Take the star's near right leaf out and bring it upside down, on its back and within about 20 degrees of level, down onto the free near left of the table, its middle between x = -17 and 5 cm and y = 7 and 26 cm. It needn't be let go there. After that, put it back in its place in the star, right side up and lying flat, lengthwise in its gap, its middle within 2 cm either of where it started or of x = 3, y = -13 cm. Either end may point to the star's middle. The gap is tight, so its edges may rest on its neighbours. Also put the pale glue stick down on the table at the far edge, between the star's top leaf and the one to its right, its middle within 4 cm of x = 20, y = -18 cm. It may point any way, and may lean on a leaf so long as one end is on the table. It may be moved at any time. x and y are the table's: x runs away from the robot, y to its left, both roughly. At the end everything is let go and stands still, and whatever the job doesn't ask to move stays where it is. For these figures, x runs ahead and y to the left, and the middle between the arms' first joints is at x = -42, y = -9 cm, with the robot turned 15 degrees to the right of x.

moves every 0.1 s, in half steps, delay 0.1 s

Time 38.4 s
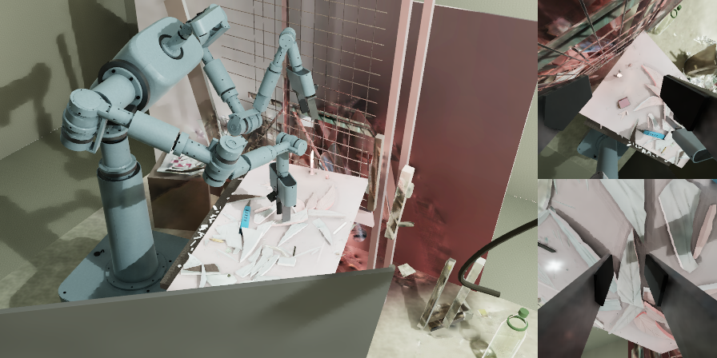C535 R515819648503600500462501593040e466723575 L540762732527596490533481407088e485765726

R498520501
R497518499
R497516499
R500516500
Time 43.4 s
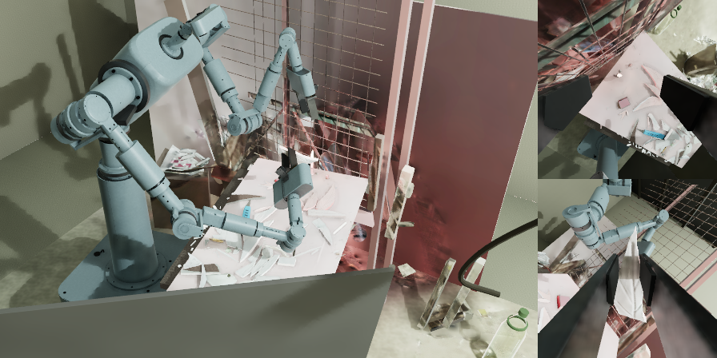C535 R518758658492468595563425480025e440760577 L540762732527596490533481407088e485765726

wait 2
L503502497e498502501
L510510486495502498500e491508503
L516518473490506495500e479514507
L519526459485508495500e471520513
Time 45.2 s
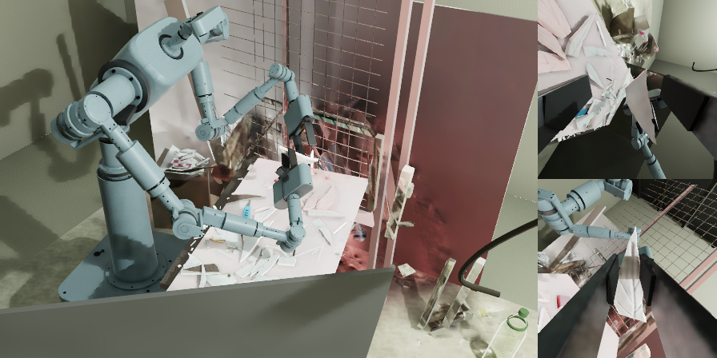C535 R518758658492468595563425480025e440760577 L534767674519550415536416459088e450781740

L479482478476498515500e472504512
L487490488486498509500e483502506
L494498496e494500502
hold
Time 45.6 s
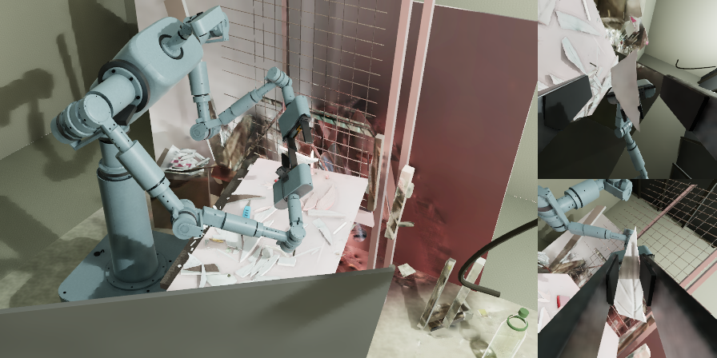C535 R518758658492468595563425480025e440760577 L530763670516538409544415473088e444781742

hold
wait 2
L501502496500500500495
L501504491501500502495
L501506485499502503493e509508543
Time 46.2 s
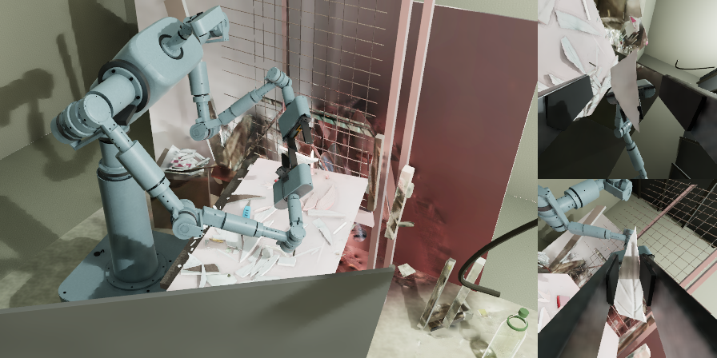C535 R518758658492468595563425480025e440760577 L530764669516538409545415473085e444782743

L502510482497500503493e512510557
L501516485499500504493
L501512480499502504493
Re493508511 L501508480499500503493e515504537
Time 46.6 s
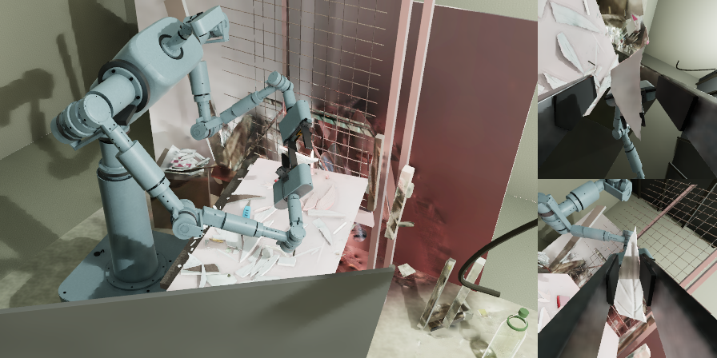C535 R518758658492468595563425480025e440760577 L531766666516537408547416474076e445783748

Re494508513 L503508484501500502493e516504550
L500514489503502501493
L502506487500500500493
L500504489500500500495e510502528
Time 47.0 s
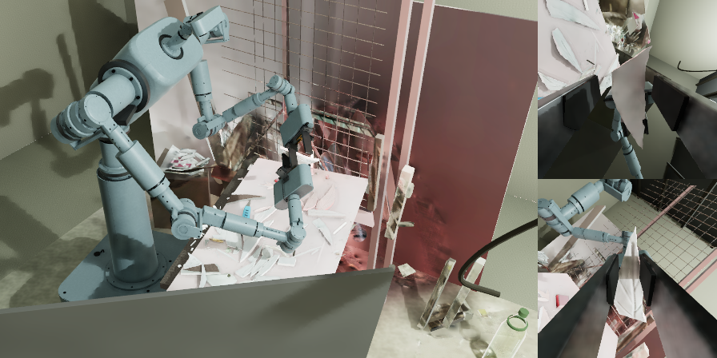C535 R519758658492468594562424480025e440760578 L531767662515537408549417474065e447783754

L501504491e514502540
L499506498502500499493
L500502500500500500495
L500500500500500500493
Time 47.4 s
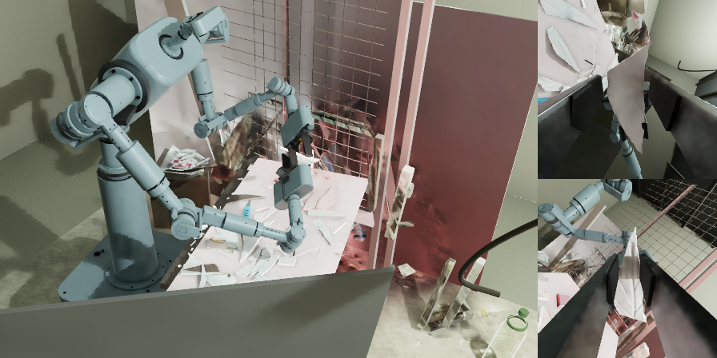C535 R519758658492469595562424480025e440760579 L531768660515537408549417474057e449783758

L500500500500500500495
L500500500500500500493
L500500500500500500493
L500500500500500500493
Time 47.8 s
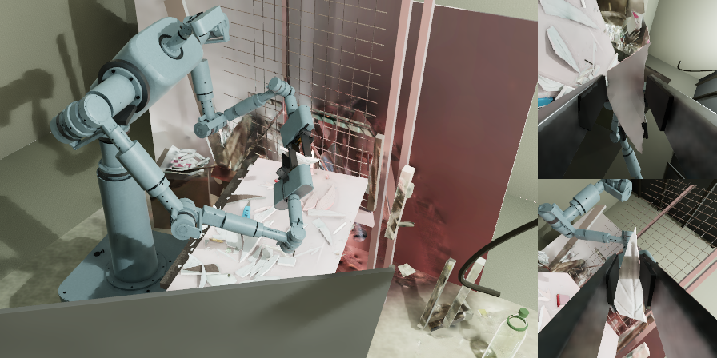C535 R519758658492469595562425480025e440760579 L531768660515537408549417474048e449783758

L500500500500500500493
L500500500500500500493
L500500500500500500493
L500500500500500500493
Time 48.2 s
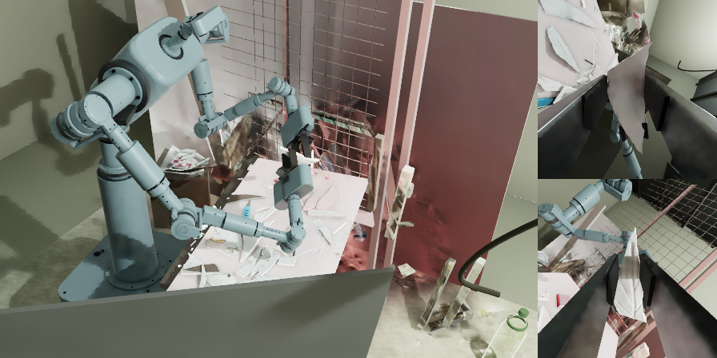C535 R519758658492469595562425480025e440760579 L531768660515537408549417474044e449783758

L500500500500500500495
L500500500500500500506
R500500500500500500540 L500500500
R500500500500500500540 L499498503
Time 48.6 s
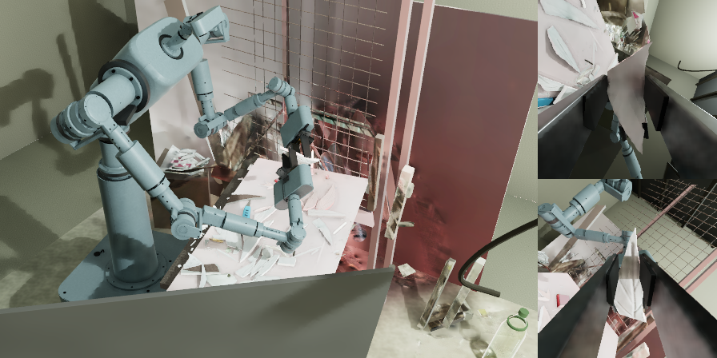C535 R519758658492469595562425480033e440760579 L531768660515537408549417474043e449783758

R499494496500500500523 L498496507
R500490494e491508505 L498492507e512500528
R502488489e493508505 L500488511e515500531
R503484484 L497486516
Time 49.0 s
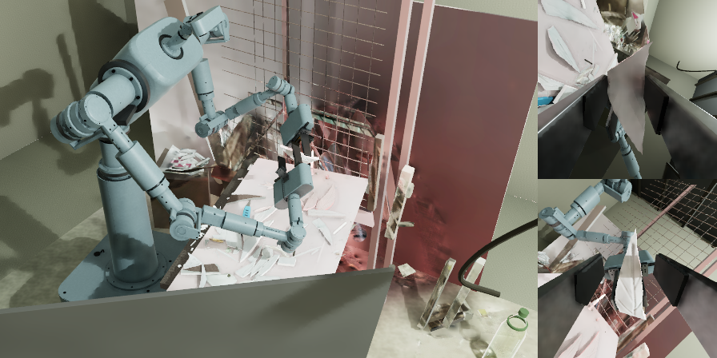C535 R519757657492469595563425480065e440760579 L531767661515537408549417474043e450783761

R500482483 L497482516
R500482483 L497482516
R502486487 L500488513
R501490491 L501492508
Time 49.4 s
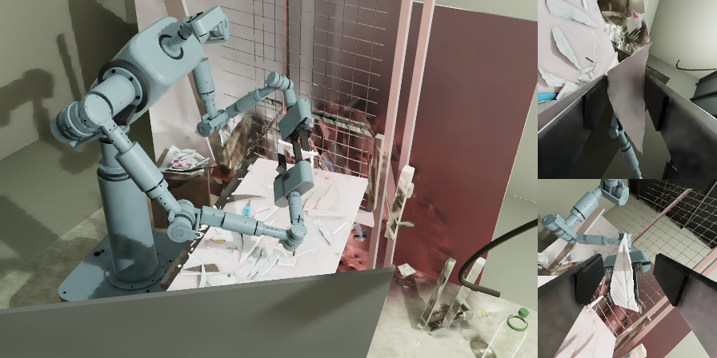C535 R519753654492468594563425480065e439761578 L530763664514537408549417474043e451783763

R501494496 L499494504
hold
hold
hold
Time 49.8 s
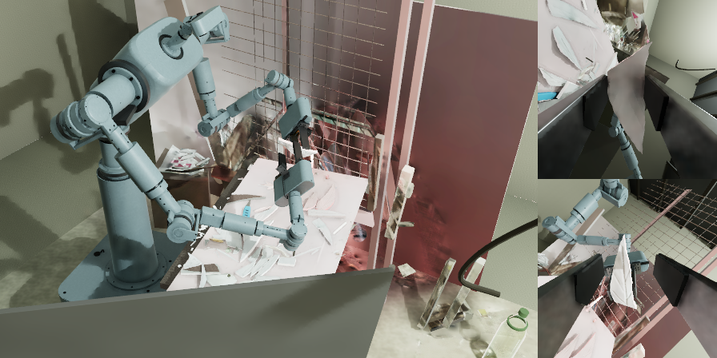C535 R519751654492468594563425480065e439761578 L530762665514537408549417474043e452783764

L499510504503500497500e499500503
L497536516516502490500e490500508
L493570534529506481500e483502511
L491594552539508473500e472502517
L488612572549510470500e463500522
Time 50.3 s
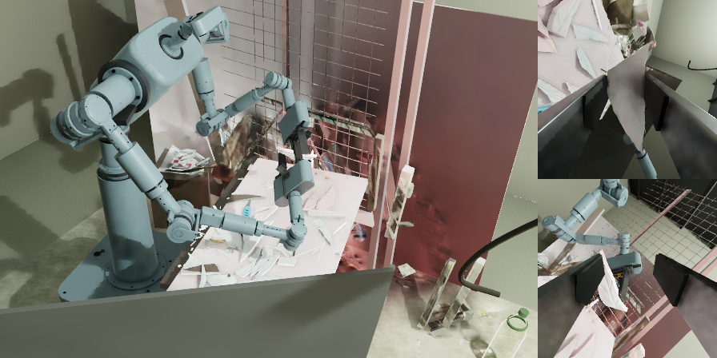C535 R519751654492468594563425480065e439761578 L530770669516546413541416463043e450783765

L480618592557516469500e459500523
L475616609562520471500e458498524
L472608623564524472500e454496527
L467592633566526476500e453496528
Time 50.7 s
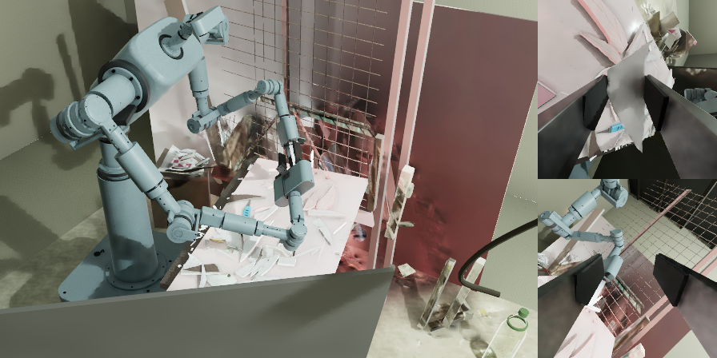C535 R519751654492468594563425480065e439761578 L527796690522574437515434427043e442783770

L463574634563526481500e456494526
L465554627557526488500e458492524
L466538617550524492500e464494519
L471524596543520495500e468492518
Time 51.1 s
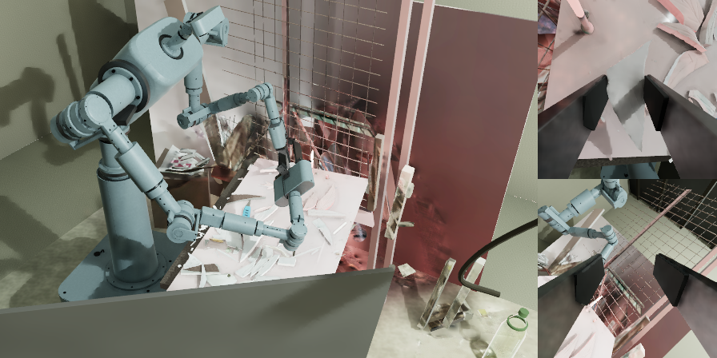C535 R519751654492468594563425480065e439761578 L519813722526594477487480403043e432782776

L475514571531514497500e478494514
L486504539516508498500e484496510
L493502515506504500500e496498501
hold
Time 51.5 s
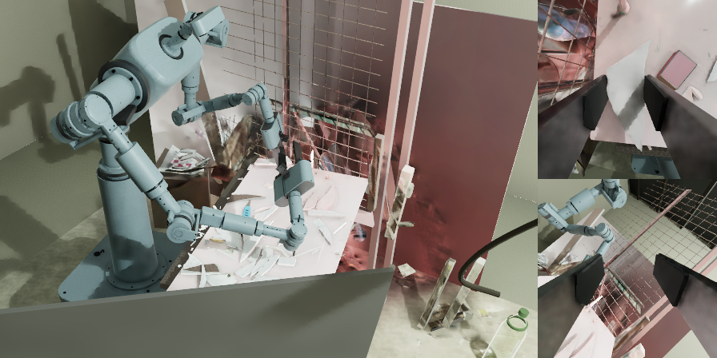C535 R519751654492468594563425480065e439761578 L514816735526596494478500402043e427781778

hold
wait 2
L500506500
L500512500
L500514500
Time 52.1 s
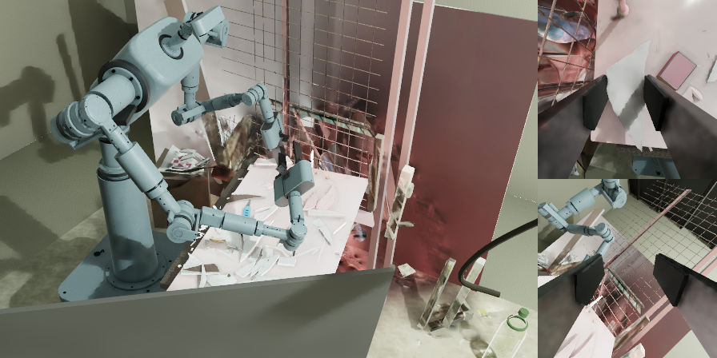C535 R519751654492468594563425480065e439761578 L515816735527596494477500403043e426781779

L500514500
L498512501
L498512501e490500489
L500510500e491500486
